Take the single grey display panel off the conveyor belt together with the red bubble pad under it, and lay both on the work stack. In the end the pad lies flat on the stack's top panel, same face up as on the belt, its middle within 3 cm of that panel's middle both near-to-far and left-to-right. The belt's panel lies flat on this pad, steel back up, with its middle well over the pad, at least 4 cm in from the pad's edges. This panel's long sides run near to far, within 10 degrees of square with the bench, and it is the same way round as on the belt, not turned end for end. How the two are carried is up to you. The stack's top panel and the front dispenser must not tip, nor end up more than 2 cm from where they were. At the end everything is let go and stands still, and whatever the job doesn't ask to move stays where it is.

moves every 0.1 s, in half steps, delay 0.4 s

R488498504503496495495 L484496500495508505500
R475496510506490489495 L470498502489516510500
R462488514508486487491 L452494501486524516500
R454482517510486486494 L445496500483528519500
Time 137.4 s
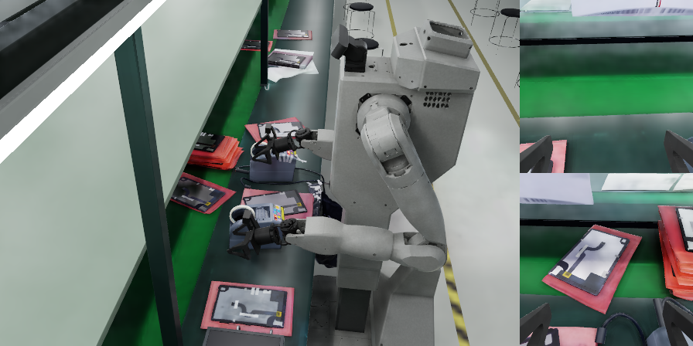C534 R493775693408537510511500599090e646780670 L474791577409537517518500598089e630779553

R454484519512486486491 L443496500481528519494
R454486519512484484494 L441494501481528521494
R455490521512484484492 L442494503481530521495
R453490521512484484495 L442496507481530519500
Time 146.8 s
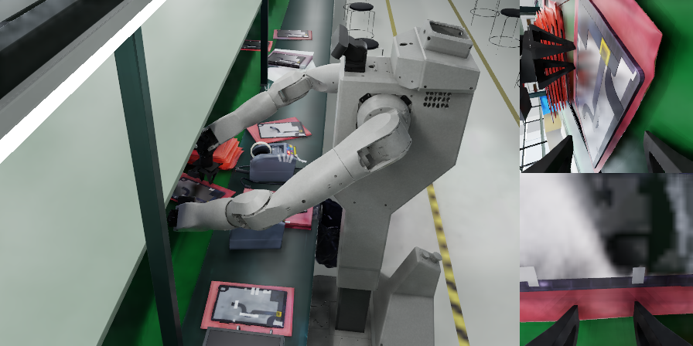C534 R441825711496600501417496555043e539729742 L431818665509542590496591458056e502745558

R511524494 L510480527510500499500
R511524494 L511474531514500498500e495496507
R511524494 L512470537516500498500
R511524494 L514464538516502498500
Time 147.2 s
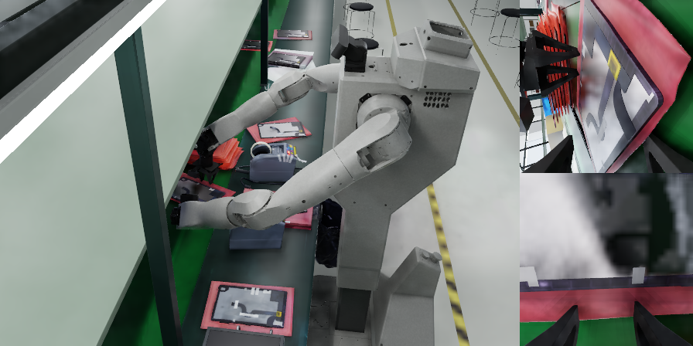C534 R441825711496600501417496555043e539729742 L433818668510541591496591460056e503746559

R511524494 L514462542518502497500
R511524494 L514458542520502497500
R509516495 L509464533519502505471
R505506493 L509466531518504511471
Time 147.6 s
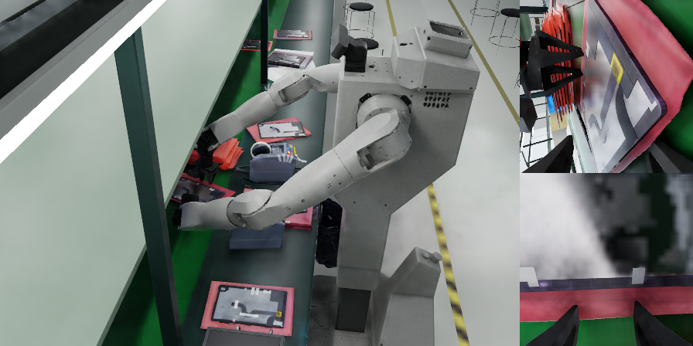C534 R441825711496600501417496555043e539729742 L433818669509538592496593462056e503746559

R501492492 L506468527514504512460
R499478494 L501470520510502511474
R497458494496500501500 L499468520511502504488
R497442494492500503500 L496480515504500501491
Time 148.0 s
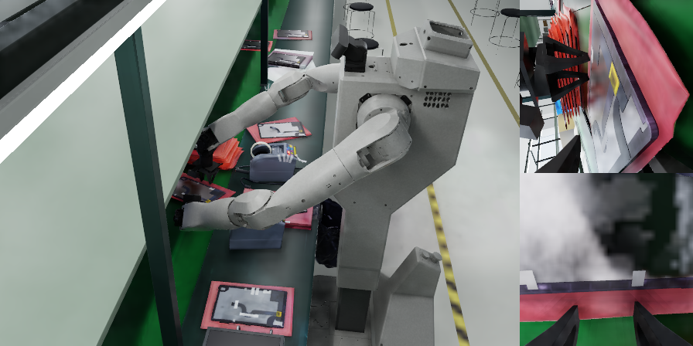C534 R441825711496600502417496555043e539728742 L436818672509533594491594468027e503747560

R499432504491500505500 L493480507504500499492
R492414515489500510500 L492480503502500500493
R492438517493500509500 L490480501
R499444522493500507500 L490476501506500501493
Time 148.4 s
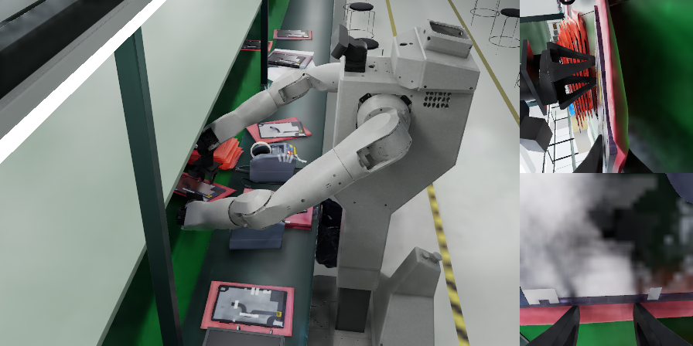C534 R444822709497600501416497554043e540726744 L437815674509529595487595473008e504747560

R505438521491500507500 L491474497510500502493
R507434517489500508500 L491474497511500504493
R510438537489502508500 L493470497512498502493
R509442547491500509500 L496464501516498502493
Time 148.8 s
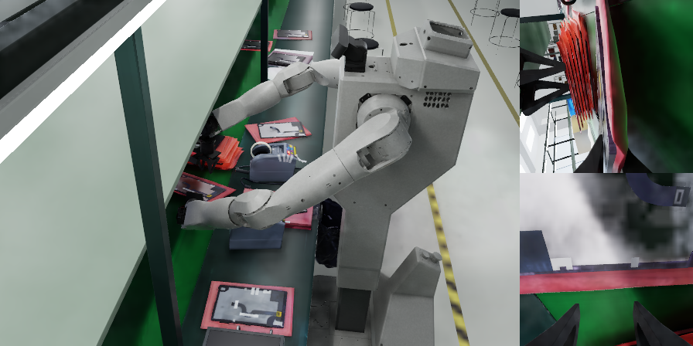C534 R442808711491599495416496554043e544721750 L437814674509528595487595473008e503747560

R511446547493500509500 L497464496516500502494
R509462533495502505500 L493468497514498502494
R508474527496500503500 L494468499512498500494
R506478523496498503500 L492464501510498500494
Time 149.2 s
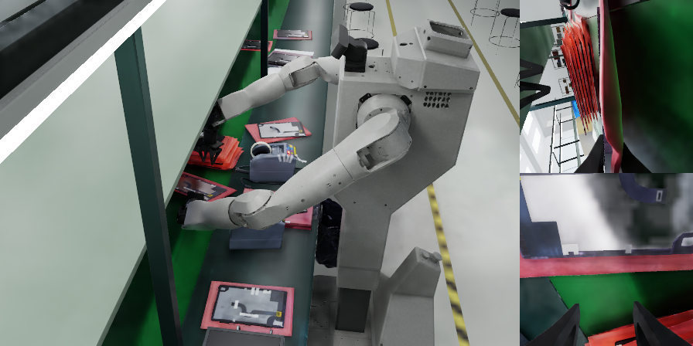C534 R445797715487598486416497554043e550718756 L438814674510526596484596476008e504747559

R505478519 L492462501510498500494
R503480520499500504500 L490462501510498500494e502502490
R503482522 L486462502510496500494e503504493
R503486518 L490466501512498500494
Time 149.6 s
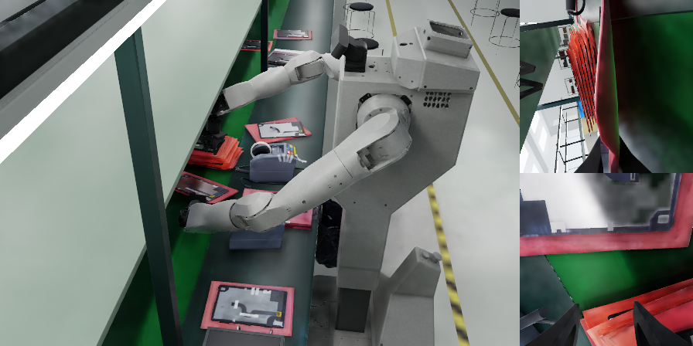C534 R447792721486597483416497554043e556714761 L441814673511524597484596478008e505748557

R502488514498500502500 L492470501510498500494
R500486512 L490468501510498500494
R502486514 L488466502510498500494
R500490510 L486466502510498500494
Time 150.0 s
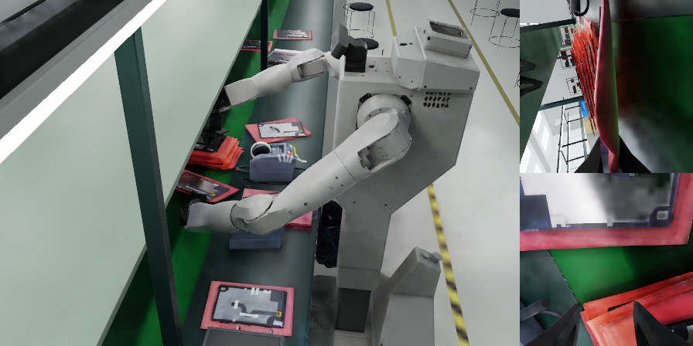C534 R449790724485597482416497555043e558713763 L441812673511522597483596480008e505748556

R497490507 L486466502510496500494
R496492501 L486468502510496500494
R496492501 L486468502508498499494
R496494501 L486476502506498499494
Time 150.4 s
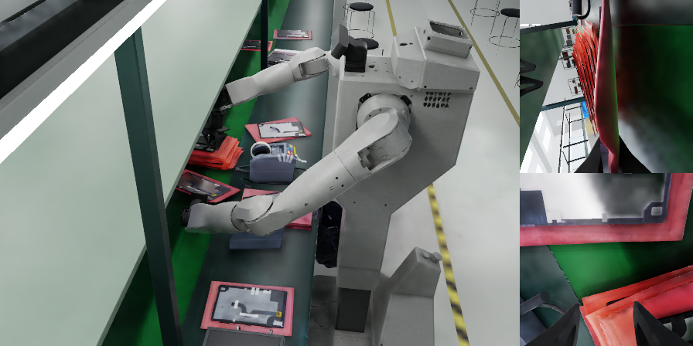C534 R449789726484597482416497555043e560713764 L442812673511522597483597480007e505748555

R496494503 L490482501
R496494503 L492488501
R498496500 L496496501
hold
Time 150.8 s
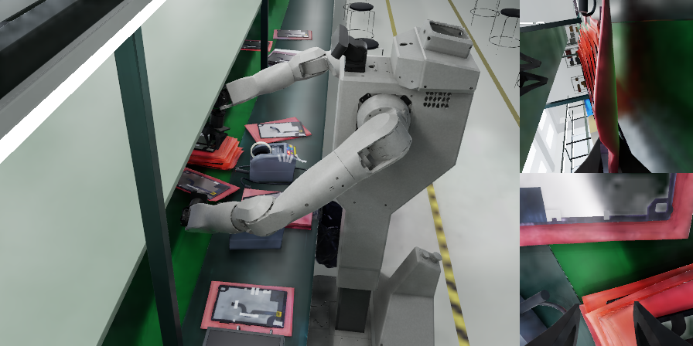C534 R449789726484597481416497555043e560712764 L441810673510519598483597483007e505748554

hold
hold
hold
L500482500
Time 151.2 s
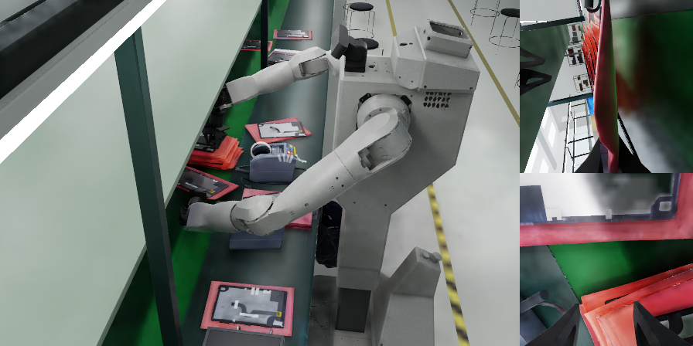C534 R449788726484597481416496554043e560712764 L440809673510518598483597484007e505748554

L500468500499500496494
L504442497501500494494
L505428493501500494494
L525414490
L541410488
L562414483500498500494
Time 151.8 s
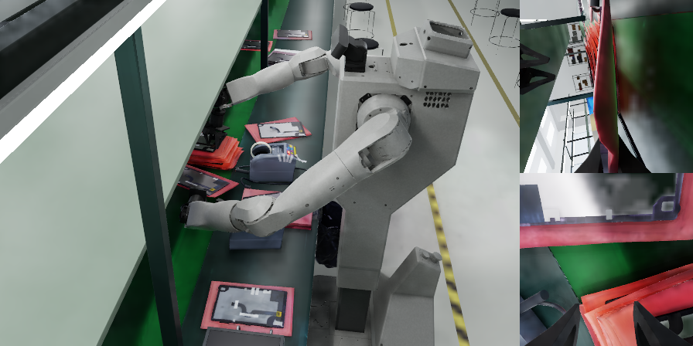C534 R449788726484597481416496554043e560712764 L441803674510518598486598483007e504746550

L573424477498494502494e516474405
L586444469500492502494e530484402
L596458463500490502494
L599478459500484502494
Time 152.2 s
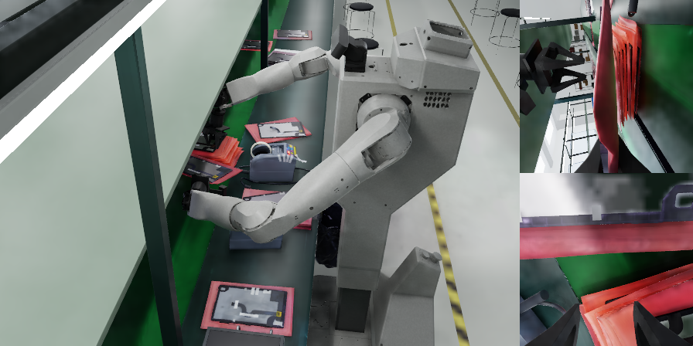C534 R449788726484597481416496554043e560712764 L447786673509518598488598483007e505742537

L609492455500482500494
L612508453498482498494
L610512451498482498494
L610516453498482498494e577520432
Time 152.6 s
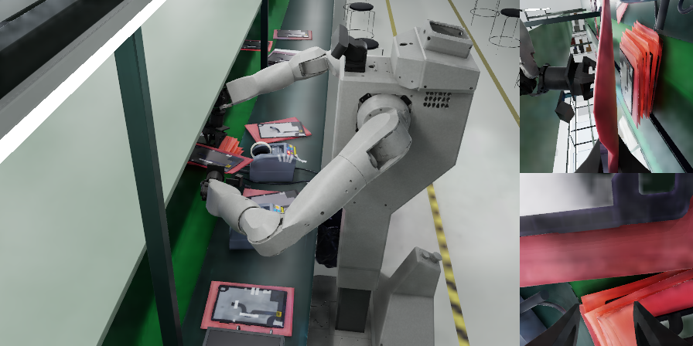C534 R449788726484597481416496554043e560712764 L463773668499516599486598484007e511739519

L611516455500482498494e578520440
L611514459500482498494
L624518463498486498494
L621516470496490499494
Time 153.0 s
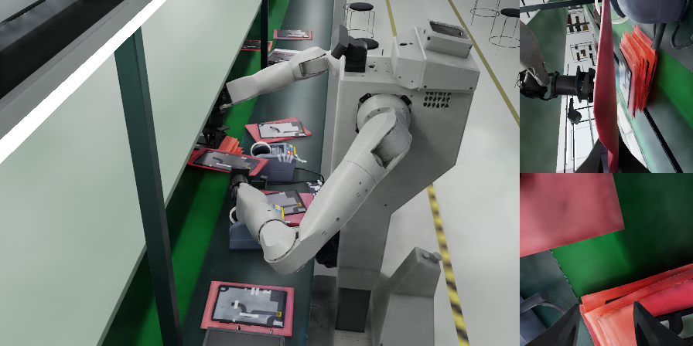C534 R449788726484597481416496554043e560712764 L482774659486517598489598481007e523741505

L615512473496490499494
L612506479498492500494e563518472
L617508482498494500494e565520476
L621526482496494499494
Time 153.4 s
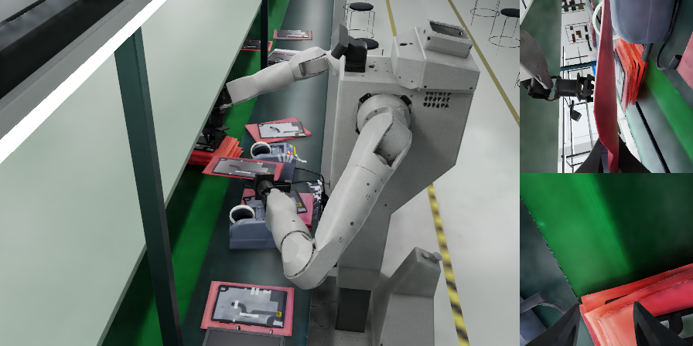C534 R449788726484597481416496554043e560712764 L503777652474518595492598479007e535743496

L621534482495494497494
L577564486491496497494
L535586489488498500494
L501582496488500504494e528526510
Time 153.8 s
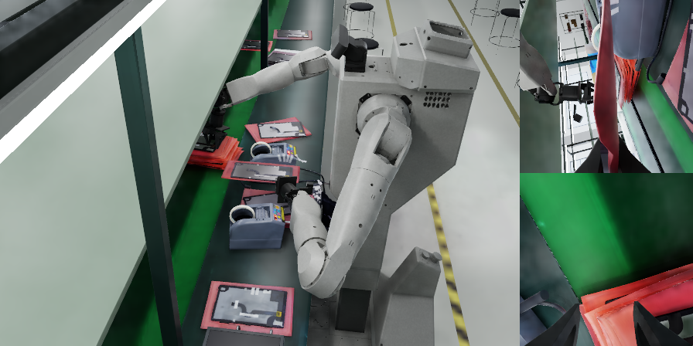C534 R449788726484597481416496554043e560712764 L522777648467518593492597478007e545746491

L492574499490500503494e526528512
L506556501
L517540504498502498494
L513522504498502500494
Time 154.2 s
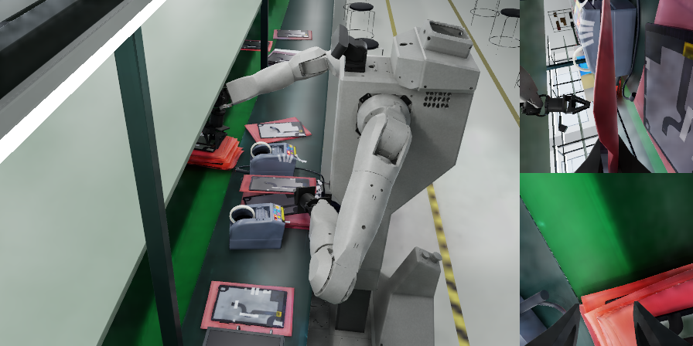C534 R449788726484597481416496554043e560712764 L530792645465526590493595470007e552749490

L509512505496502503494
L509504505
L509504503
L509504503
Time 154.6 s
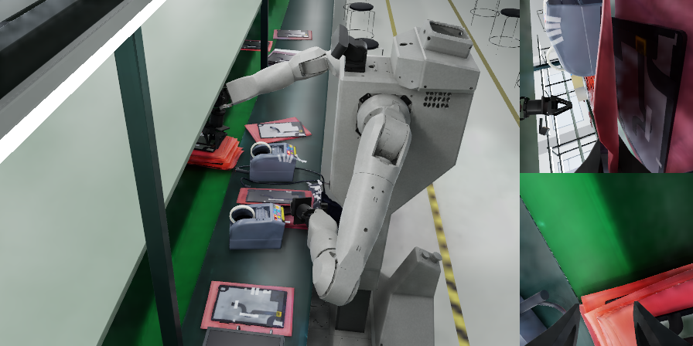C534 R449788726484597481416496554043e560712764 L530801644465529589494594467007e554752492

L509504503
L509504503
L508504501
L504502501
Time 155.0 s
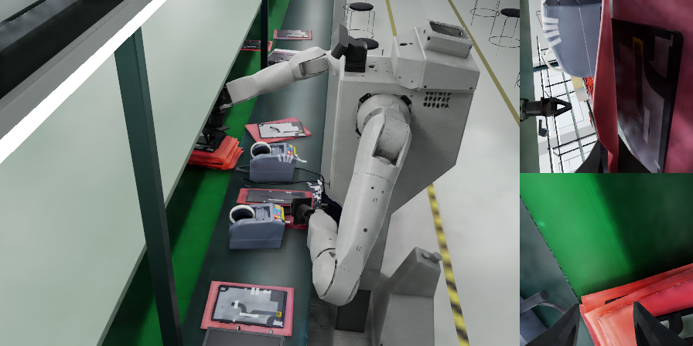C534 R449788726484597481416496554043e560712764 L530801644465529589493594467007e554753492

L504502501
hold
L502504502499498492521
L502506502500498486521
L503510504497496482539
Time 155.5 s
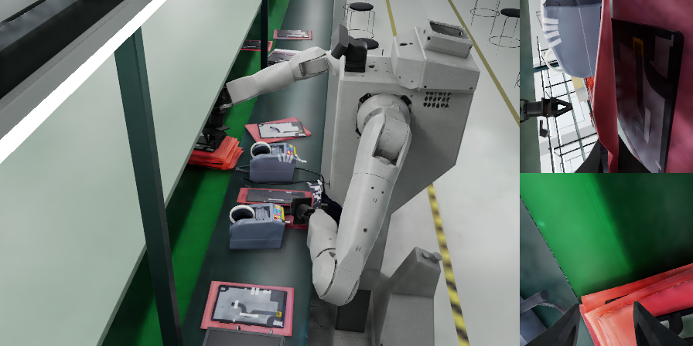C534 R449788726484597481416496554043e560712764 L530801645465529589492594466007e554753493

L501510506495496481525
L499516506497498480520
L499520504499500482508
L497522496492500485500
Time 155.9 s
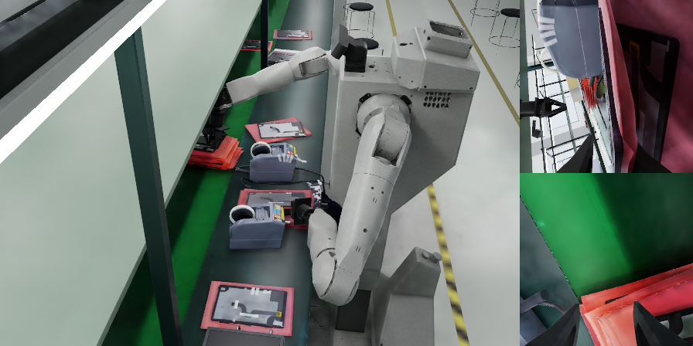C534 R449788726484597481416496554043e560712764 L530803645465533588500594465036e554753493

L499518492484498486500
L503510481487500492500
L504498473495500497500
L508496460
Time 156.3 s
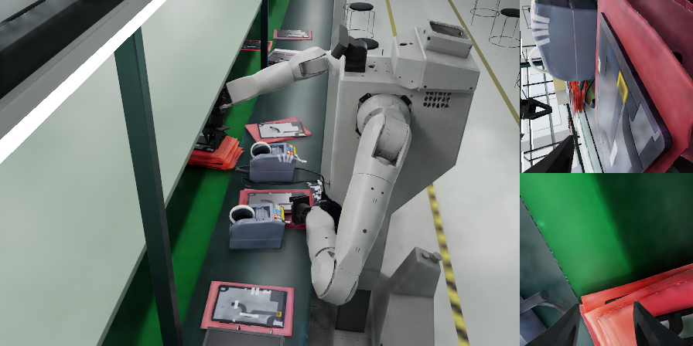C534 R449788726484597481416496554043e560712764 L531806646469539587511592462055e554754494

L512506444
L515498435500500500500
L518486433504500499500
L520464434510500500500
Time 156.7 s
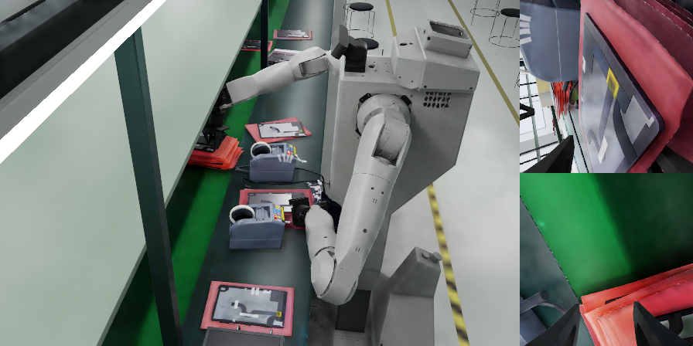C534 R449788726484597481416496554043e560712764 L531807641470545584514589457055e555751490

L518452435512500502500e540436441
L516438447517500506500e539438448
L516432455519500505500
L510462474508500501500
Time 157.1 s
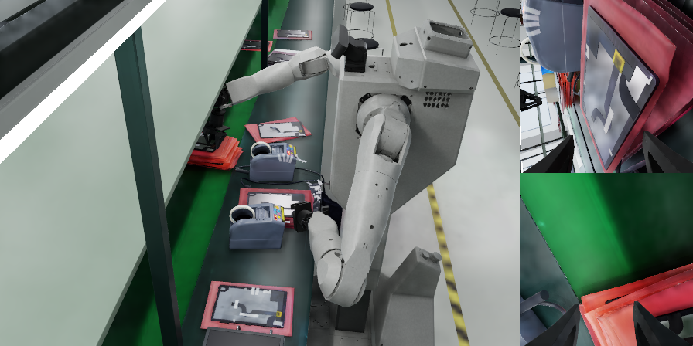C534 R449788726484597481416496554043e560712764 L532802631469540586513592462055e558743483

L504492487
L501506494
L502504498
L502504498
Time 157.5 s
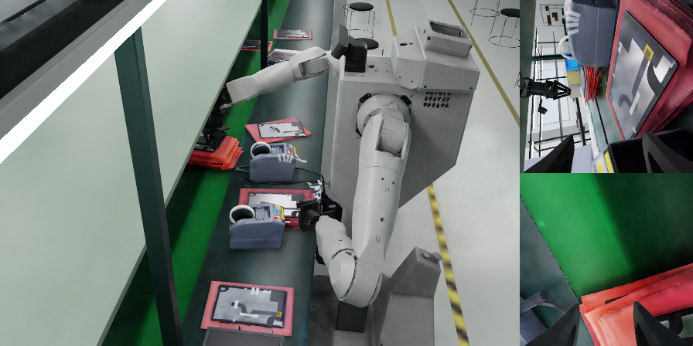C534 R449788726484597481416496554043e560712764 L535789623468527591509596474055e563734475

L502504498
L502504498
hold
hold
hold
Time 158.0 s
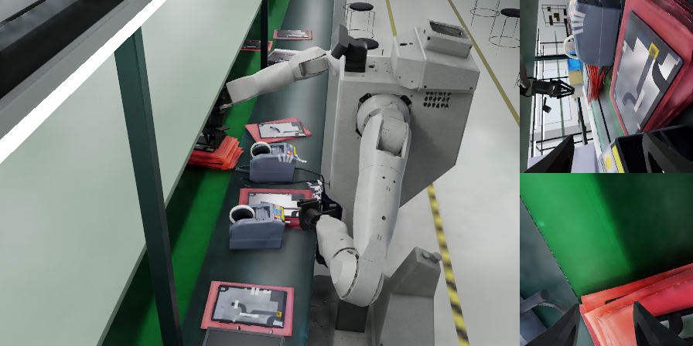C534 R449788726484597481416496554043e560712764 L536789623468528590509596473055e564732474

hold
hold
hold
hold
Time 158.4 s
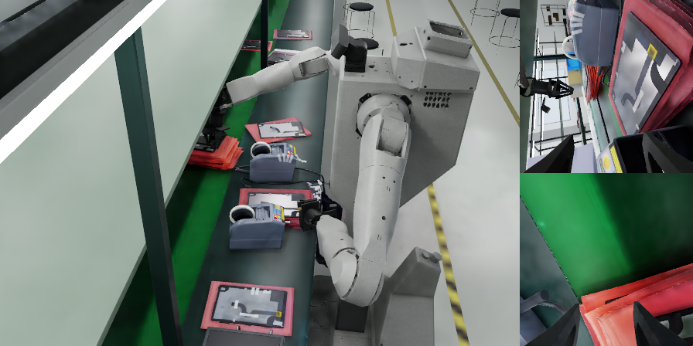C534 R449788726484597481416496554043e560712764 L536790623468528590509596473055e564732474

hold
hold
hold
hold
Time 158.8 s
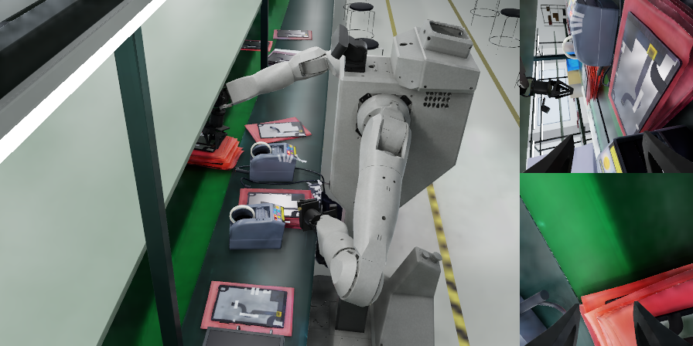C534 R449788726484597481416496554043e560712764 L536790623468528590509596473055e564732474

hold
hold
hold
hold
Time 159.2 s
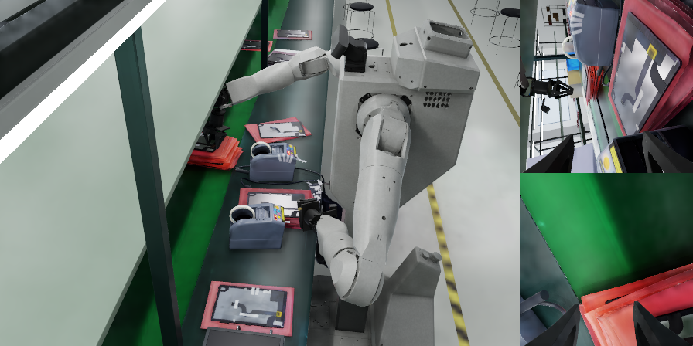C534 R449788726484597481416496554043e560712764 L536790623468528590509596473055e564732474

done
